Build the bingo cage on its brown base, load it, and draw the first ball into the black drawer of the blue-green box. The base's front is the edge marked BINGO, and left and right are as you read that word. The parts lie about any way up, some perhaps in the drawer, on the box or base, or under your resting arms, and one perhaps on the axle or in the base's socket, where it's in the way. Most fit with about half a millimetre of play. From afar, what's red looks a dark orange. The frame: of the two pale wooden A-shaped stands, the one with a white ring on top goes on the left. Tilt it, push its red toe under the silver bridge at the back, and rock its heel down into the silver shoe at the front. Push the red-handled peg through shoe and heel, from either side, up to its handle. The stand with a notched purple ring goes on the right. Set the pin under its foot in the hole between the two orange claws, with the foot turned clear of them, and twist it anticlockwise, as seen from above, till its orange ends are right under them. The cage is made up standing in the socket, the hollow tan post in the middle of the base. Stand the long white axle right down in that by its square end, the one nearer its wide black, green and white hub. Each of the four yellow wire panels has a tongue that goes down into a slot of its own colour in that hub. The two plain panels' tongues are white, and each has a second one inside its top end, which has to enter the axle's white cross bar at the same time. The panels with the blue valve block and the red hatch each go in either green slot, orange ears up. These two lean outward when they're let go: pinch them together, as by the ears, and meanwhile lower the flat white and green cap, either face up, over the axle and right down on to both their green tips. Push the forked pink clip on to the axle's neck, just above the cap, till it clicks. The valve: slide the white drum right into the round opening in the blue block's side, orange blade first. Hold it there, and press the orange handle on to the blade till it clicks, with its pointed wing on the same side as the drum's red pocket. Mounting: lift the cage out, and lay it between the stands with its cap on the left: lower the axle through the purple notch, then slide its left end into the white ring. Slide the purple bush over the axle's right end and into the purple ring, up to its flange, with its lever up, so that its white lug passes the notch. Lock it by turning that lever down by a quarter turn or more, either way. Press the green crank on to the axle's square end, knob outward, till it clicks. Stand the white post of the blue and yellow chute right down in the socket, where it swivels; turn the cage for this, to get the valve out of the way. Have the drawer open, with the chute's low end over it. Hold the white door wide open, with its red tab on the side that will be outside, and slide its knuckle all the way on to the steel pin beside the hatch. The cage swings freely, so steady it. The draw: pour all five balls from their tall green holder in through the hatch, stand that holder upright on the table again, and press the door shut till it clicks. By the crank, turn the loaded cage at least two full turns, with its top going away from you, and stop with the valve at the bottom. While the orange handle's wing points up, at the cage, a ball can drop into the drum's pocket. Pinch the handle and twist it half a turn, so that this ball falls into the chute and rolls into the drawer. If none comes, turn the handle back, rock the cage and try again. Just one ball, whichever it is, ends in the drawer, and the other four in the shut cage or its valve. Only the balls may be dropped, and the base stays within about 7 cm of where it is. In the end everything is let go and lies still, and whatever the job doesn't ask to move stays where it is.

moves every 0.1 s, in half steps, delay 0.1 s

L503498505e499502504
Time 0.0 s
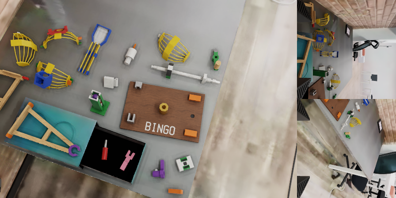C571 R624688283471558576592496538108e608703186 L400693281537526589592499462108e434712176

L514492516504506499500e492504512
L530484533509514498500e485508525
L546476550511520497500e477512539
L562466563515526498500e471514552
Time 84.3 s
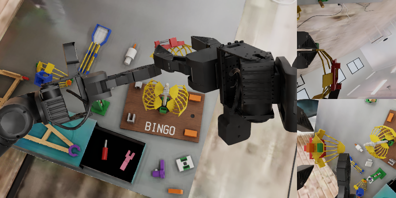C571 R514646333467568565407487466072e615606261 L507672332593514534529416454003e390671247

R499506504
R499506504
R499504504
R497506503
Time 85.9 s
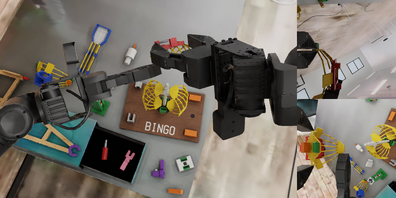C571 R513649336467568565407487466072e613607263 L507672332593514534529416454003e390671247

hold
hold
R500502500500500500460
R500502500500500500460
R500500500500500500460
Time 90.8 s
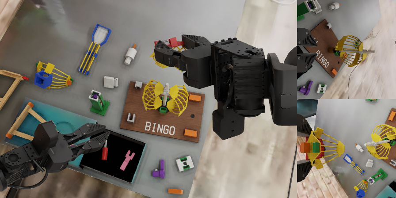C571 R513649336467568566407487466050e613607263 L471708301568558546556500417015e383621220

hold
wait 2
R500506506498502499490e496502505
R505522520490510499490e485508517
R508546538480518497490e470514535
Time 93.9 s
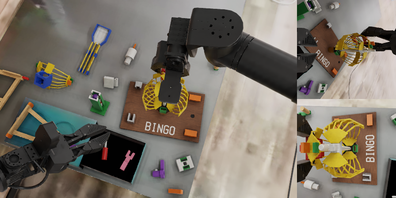C571 R516710347504598519402500519050e584634287 L471709301567558546556500417015e383621221

R501506498
R501506498
R501508498
R501506498
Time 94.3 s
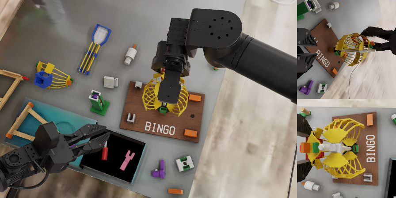C571 R517710347505598519402501520050e584634287 L471708301567558546556500417015e383621221

R501508498
R500508500
R501508498
R501506498
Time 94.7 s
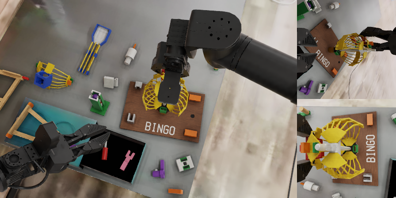C571 R517711347504598519402501520050e584635287 L471708301567558546556500417015e383621221

R500504500
R500504500
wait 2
R500506500
R500506500
R500506500
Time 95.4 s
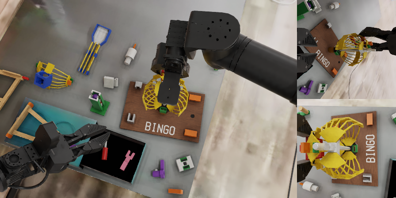C571 R516712347505598519402501519050e584635287 L471708301567558546556500417015e383621221

R500506500
R502506501
R502506501498500501490
R502504501
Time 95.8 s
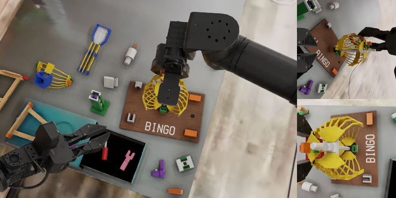C571 R516713347504598519402501519050e583635287 L471708301567558546556500417015e383621221

R499504502
R500504500
R500506500
R500506500
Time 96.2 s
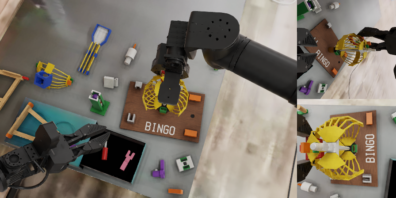C571 R516714347504598518402500519050e583636288 L471708301567558546556500417015e383621221

R502506501
R501506502
R501504502498500499490
R502504501
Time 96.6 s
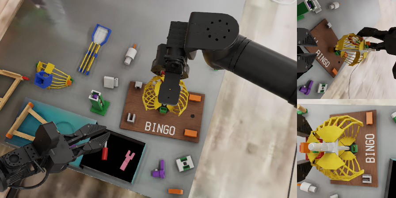C571 R516715347504598518402500519050e583636288 L471708301567558546556500417015e383621221

hold
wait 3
R500502500
R500500500
R500500500500500500523
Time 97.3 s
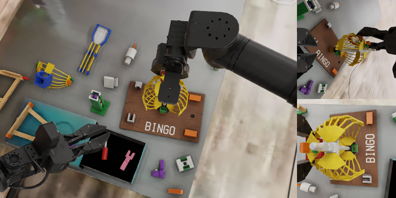C571 R516715348504598517402500519050e583637288 L471708301567558546556500417015e383621221

R500500500500500500523
R500500500500500500521
R500498500500500500509
hold
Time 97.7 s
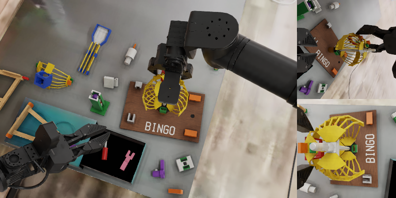C571 R517715347504598517402501519070e583637288 L471708301567558546556500417015e383621221

hold
hold
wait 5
R497452495e503480497
R493366479e511442489
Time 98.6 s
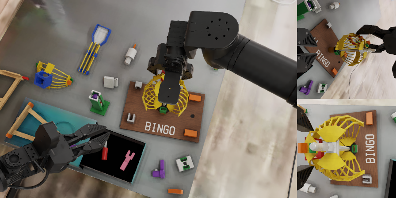C571 R517715347504598517402501519072e583637288 L471708301567558546556500417015e383621221

R490340476e514430485
R490404491e509458490
R498476499
hold
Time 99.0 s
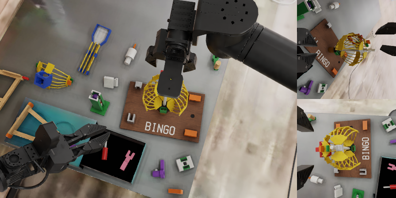C571 R515693343504598517402501519072e584627286 L471708301567558546556500417015e383621221

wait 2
R502502499499502502500e504502499
R505508495496504507500e518504497
R509514488491510516500e535508493
R518520480485516523500e555512488
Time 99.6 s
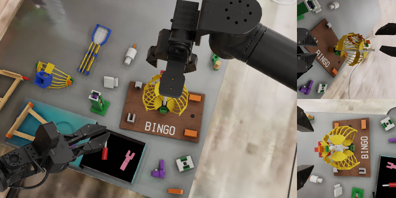C571 R516693343500599515402497522072e587627285 L471708301567558546556500417015e383621221

R524522473483520531500e572516480
R527524470480526536500e585520471
R534522466477532539500e594524461
R537520463476538541500e601528449
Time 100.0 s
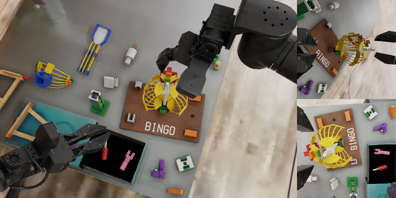C571 R520697337478597504411478539072e602631280 L471708301567558546556500417015e383621221

R540516459476544543500e605530435
R545514458475548545500e604532423
R550512460475552545500e601534410
R555512459474556543500e593534397
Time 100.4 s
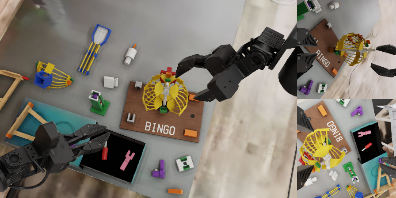C571 R527699330447585501439462570072e623636266 L471708301567558546556500417015e383621221

R559512458472558540500e583534388
R561512459473560536500e572532381
R562516457475560532500e559530375
R561518450475556530500e545528373
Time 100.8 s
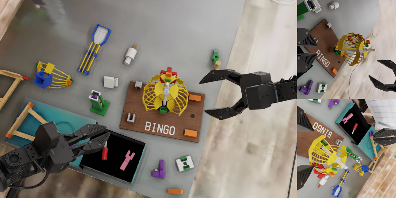C571 R539700323428568515487466593072e639643244 L471708301567558546556500417015e383621221

R558522447474554526500e532524376
R552524448476552520500e520518383
R544524446479546517500e509516391
R533518449481538516500e502516403
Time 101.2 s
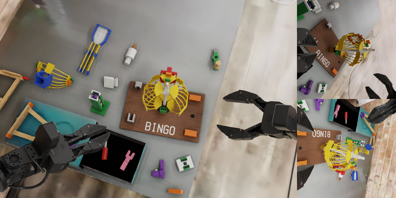C571 R550705313426559533529484594072e645647220 L471708301567558546556500417015e383621221

R527516454482532512500e497512418
R519512462485526508500e493508434
R512508470490520506500e495506451
R507506483495510505500e496502470
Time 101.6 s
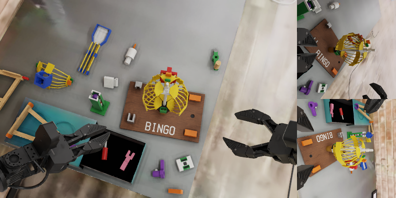C571 R555708304430558542550498586072e645650204 L471708301567558546556500417015e383621221

R502504492e499500489
hold
hold
hold
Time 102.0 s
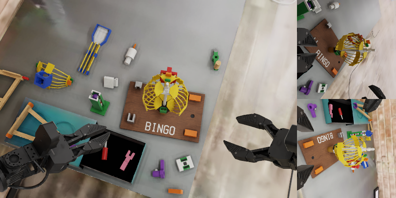C571 R556709302430557543552500585072e644650201 L471708301567558546556500417015e383621221

hold
L500500500500500500540
L500500500500500500540
L500500500500500500537
L500500500500500500519
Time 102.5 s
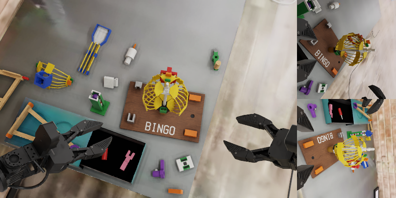C571 R556709302430557543552500585072e644650201 L471708301567558546556500417048e383621221

L500500500500500500509
hold
hold
hold
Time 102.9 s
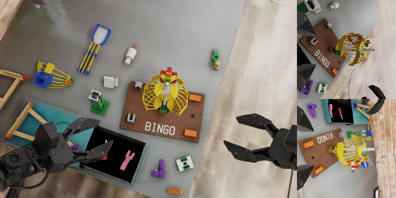C571 R556709302430557543552500585072e644650201 L471708301567558546556500417061e383621220

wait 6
L495498503e499502496
L480492511501500502500e497502487
L461484522501500504500e497502472
L444472530503500505500e496506462
L432460535503500505500e494510453
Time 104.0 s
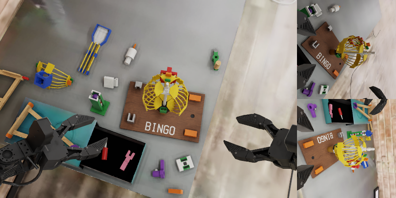C571 R556709302430557543552500585072e644650201 L467706303567559545555501417061e382621217

L428450536e495514451
L426440534e495520451
L431438527502496499500e494524453
L438438520501496496500e497526460
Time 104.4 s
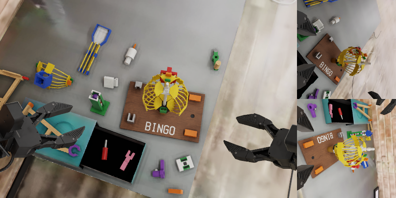C571 R556709302430557543552500585072e644650201 L453697308566560545555502416061e381624208

L450444515502498494500e496524468
L464454511502498494500e498520479
L478472504e498514485
L491488502e500506494
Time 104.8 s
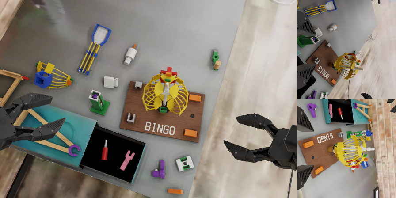C571 R556709302430557543552500585072e644650201 L444687310567558546556501417061e381628202

hold
hold
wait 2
L493504504e498506501
L477514515496498499500e493524511
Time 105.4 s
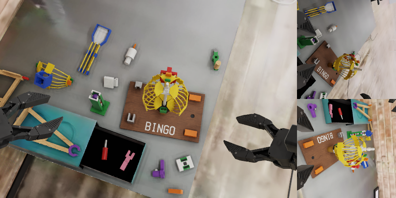C571 R556709302430557543552500585072e644650201 L443686311568558546556501417061e380630202

L458532526490494497500e488546522
L446548539485494494500e486562536
L441564548481494495500e487572555
L443578555476494498500e493574573
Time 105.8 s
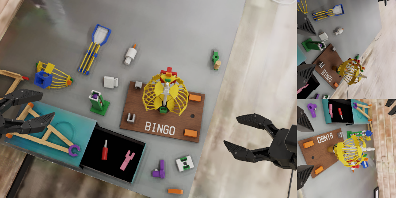C571 R556709302430557543552500585072e644650201 L435694316568560542558492419061e378639208

L453582558469496498500e502568592
L461580558466498503500e512552609
L465566561464498509500e522530616
L465544561463496513500e532506619
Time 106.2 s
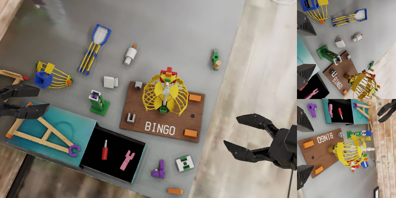C571 R556709302430557543552500585072e644650201 L426712327567569528559474424061e379651227

L461520560466494518500e539484614
L454496556471492521500e543466601
L453472551477488523500e544456582
L453460543483486522500e539454562
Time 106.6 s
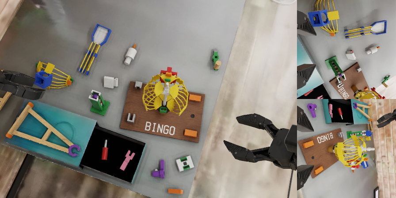C571 R556709302430557543552500585072e644650201 L418716337556582511566464434061e387649249

L462458533491488516500e530462541
L474472520495492509500e518476524
L485488508499496504500e508490510
L495498503
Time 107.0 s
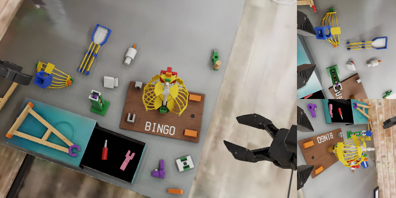C571 R556709302430557543552500585072e644650201 L412709343547588509573467441061e393642257

hold
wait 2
L504514507496498505500e511498513
L514550525491492518500e536494543
L521584537485486533500e567492572
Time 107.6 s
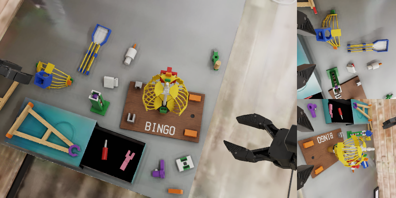C571 R556709302430557543552500585072e644650201 L412710344546588509575468442061e393642258

L511598534482484549500e591494585
L496586530485486556500e601496579
L486558519488490551500e595498563
L483530510494494536500e562500538
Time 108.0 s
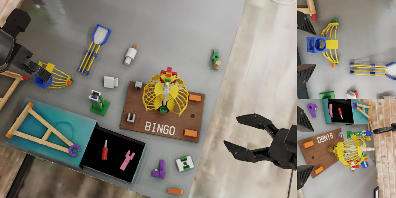C571 R556709302430557543552500585072e644650201 L415729352511599502588491454061e411640275

L486510505498496516500e525500513
L494500500
hold
hold
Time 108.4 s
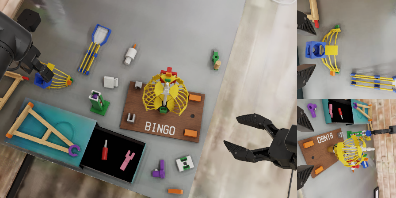C571 R556709302430557543552500585072e644650201 L413731353500600501590500456061e418640279

hold
L500508500
L500514500
L500516500
L502514501
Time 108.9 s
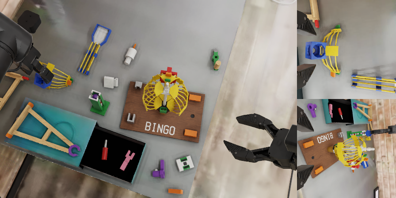C571 R556709302430557543552500585072e644650201 L413733353500600500590500456061e418641279

L502512501
L502512501
L502510501
L502510501
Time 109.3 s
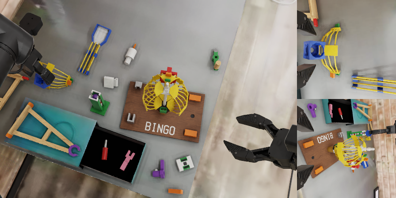C571 R556709302430557543552500585072e644650201 L413736352500600500590501456061e419642279

L501508502
L501508502500502500500
L501508502
L502506501
